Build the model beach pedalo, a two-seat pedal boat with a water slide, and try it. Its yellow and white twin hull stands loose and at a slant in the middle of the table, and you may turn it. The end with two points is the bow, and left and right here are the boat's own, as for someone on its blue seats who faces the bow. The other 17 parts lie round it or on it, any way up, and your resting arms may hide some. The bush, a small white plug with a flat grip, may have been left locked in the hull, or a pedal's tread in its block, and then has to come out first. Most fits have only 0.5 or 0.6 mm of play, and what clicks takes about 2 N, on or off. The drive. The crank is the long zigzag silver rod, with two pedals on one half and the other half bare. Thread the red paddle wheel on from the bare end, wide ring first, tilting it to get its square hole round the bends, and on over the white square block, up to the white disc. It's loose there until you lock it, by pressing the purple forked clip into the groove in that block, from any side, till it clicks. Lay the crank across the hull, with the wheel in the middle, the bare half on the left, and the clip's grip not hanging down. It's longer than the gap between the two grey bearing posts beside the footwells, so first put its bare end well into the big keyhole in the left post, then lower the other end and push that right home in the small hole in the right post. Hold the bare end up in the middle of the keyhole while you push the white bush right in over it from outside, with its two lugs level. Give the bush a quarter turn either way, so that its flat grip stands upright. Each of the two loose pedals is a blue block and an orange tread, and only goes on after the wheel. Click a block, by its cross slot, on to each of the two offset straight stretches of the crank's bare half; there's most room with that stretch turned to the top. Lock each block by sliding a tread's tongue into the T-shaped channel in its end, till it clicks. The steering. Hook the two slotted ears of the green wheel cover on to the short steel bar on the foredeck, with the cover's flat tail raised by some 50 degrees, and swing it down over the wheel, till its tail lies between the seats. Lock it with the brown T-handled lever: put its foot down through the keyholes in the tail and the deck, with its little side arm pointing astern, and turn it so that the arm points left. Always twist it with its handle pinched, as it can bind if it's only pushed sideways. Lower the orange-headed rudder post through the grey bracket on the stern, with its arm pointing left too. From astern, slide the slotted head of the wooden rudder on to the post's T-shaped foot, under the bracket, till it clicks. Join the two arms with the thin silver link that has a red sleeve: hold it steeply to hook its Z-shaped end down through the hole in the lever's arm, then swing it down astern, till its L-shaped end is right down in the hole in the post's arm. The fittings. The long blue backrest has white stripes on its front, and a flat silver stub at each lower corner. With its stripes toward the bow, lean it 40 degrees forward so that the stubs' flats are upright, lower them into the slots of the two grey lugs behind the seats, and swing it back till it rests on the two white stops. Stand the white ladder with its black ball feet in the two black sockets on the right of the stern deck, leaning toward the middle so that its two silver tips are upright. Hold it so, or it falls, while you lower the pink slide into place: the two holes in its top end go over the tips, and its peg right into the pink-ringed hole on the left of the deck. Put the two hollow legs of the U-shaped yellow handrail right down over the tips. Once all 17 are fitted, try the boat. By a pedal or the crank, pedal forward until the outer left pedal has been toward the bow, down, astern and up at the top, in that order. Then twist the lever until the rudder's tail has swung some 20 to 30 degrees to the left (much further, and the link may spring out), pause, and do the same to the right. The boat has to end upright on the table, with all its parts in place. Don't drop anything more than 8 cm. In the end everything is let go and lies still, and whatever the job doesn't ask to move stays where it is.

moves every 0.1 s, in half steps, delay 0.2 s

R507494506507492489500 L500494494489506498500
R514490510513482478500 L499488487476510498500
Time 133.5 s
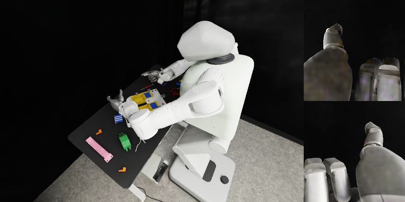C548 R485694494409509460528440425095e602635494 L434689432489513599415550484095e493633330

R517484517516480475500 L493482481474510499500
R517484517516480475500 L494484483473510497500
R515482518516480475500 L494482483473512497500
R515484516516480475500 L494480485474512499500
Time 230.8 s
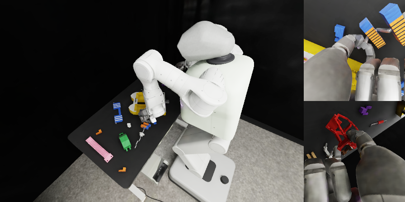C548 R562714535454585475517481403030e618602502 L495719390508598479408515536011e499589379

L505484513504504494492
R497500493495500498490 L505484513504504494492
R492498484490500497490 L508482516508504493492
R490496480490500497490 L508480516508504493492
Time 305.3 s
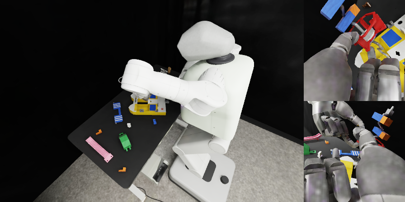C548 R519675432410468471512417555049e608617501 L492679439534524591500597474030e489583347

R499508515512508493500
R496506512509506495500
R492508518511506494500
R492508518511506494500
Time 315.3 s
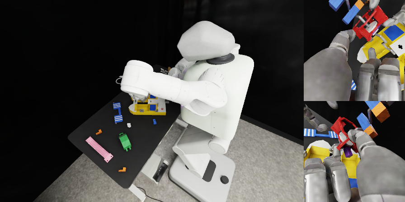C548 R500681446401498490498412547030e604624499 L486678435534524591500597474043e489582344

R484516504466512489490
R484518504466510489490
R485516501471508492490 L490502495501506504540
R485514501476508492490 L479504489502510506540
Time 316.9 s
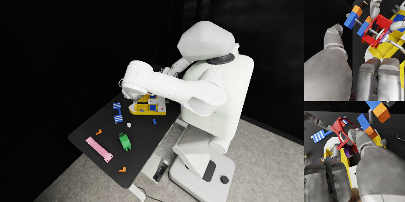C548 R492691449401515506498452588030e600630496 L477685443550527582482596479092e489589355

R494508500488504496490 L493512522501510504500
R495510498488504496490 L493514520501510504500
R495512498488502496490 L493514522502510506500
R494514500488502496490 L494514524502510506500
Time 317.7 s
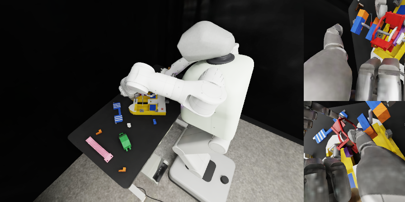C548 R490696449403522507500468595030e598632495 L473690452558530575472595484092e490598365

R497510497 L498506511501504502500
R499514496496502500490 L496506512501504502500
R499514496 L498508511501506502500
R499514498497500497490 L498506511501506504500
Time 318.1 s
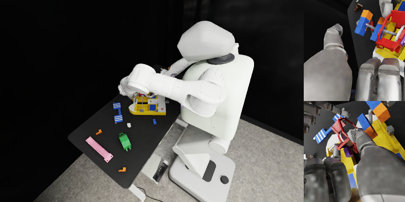C548 R490698449403523508501471596030e597633494 L472692454560531573469594486092e491601368

R499512498 L497506510
R499510496497500499490 L497506510501504502500
R499510496 L498504507
R499508498496502501490 L498504507501502502500
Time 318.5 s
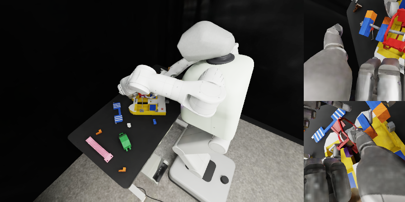C548 R489701449403524508501472596030e596635493 L471693456562532571467593487092e492604370

R499508498 L498504507501502502500
R497508499 L498504507501504502500
R497506499497500499490 L498502507
R499506498 L500502506
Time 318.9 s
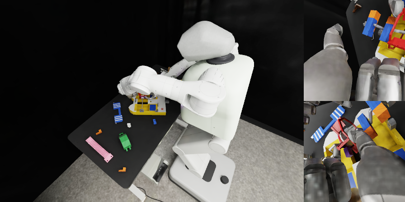C548 R489703449403524508502474596030e596636492 L471694458563532570465593489092e493606371

R499506498 L500502504500502500500
R499506498 L500504504
R499506498 L498504507501502502500
R499506498 L500502506
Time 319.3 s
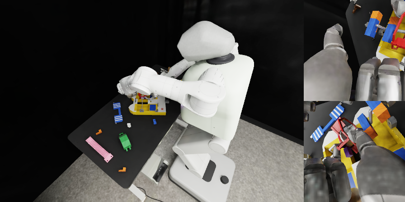C548 R489704449403525508502474597030e595636492 L470694459564533569465593489092e493607372

R499506498497500499490 L500502504501504502500
R499506498 L498502505
R499506496 L498504505
R499504496 L500504504
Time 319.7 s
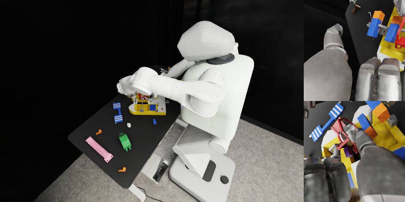C548 R489706449404525508502475597030e595637492 L470695460565533568463592490092e494609373

hold
hold
hold
hold
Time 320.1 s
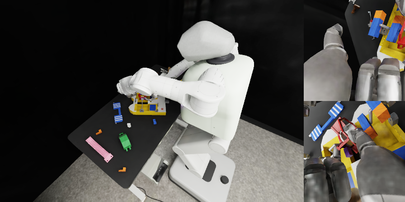C548 R489706448404525508501475597030e594637491 L470695460565533568463592490092e494610374

R500502494
R499506487
R500506489
R499508492496502500490
R500510494492502501490
R500510494489500500490
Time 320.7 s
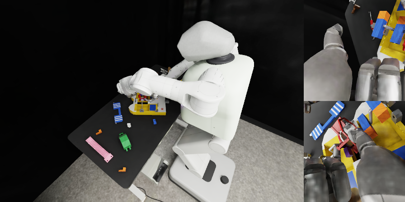C548 R489707446404525508502476597030e594638490 L470695460565533568463593490092e494610374

R499510496489500500490
R499508496489500500490
R501508497491500499490
R499506498494500500490
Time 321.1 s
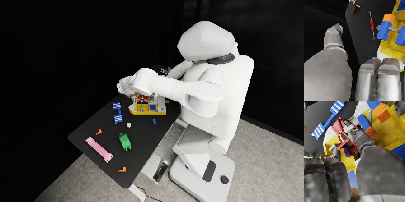C548 R489710445404526506502484599030e594640489 L470695460565533568463593490092e494610374

R499506498494500500490
R499506498494500500490
R500506500494500500490
R500506500491500499490
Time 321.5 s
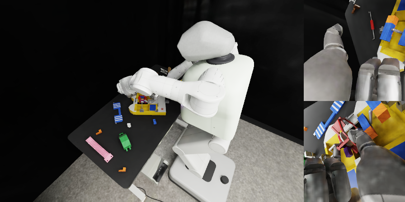C548 R489711445403526505502488599030e593641488 L470695460565533568463593490092e494610374

R500506500493500498490
R500504500494500500490
R500504500494500500490
R500506500494500500490
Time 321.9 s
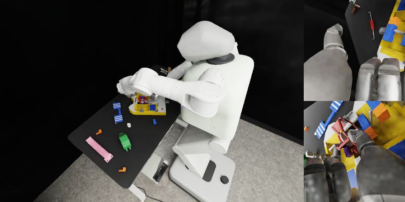C548 R489713445404526504502493600030e593642488 L470695460565533568463593490092e494610374

R500506500494500500490
R501506502494500500490
hold
hold
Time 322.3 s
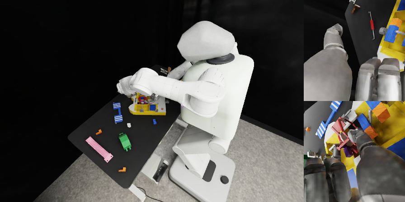C548 R489714446403526503502497600030e593643487 L470695460565533568463593490092e494610374

hold
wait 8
R499500498498500501490
hold
hold
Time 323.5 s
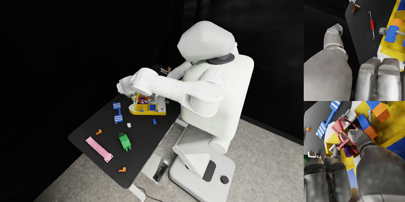C548 R489714446403526503502499600030e593643487 L470695460565533568463593490092e494610374

hold
hold
hold
R500502500496500501490
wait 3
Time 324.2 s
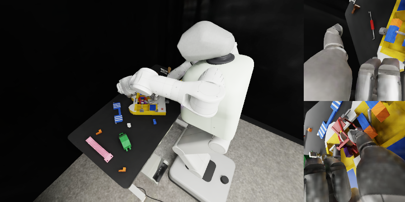C548 R489714446403525502502500600030e593644487 L470695460565533568463593490092e494610374

hold
hold
R500500500496502501490
R500502500494502500490
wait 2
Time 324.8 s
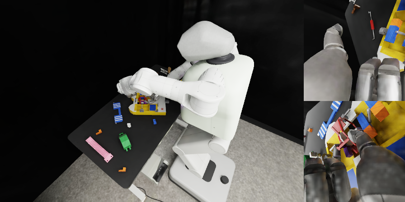C548 R489714446403525503503502600030e593644487 L470695460565533568463593490092e494610374

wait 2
R501500502
R500500504
R500500506
R500500506
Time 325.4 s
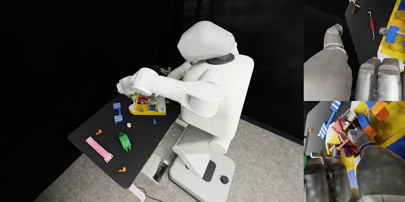C548 R489714446403525502503503600030e593644486 L470695460565533568463593490092e494610374

R501500508
R500500511
R501500513e512510498
R500500511e514512497
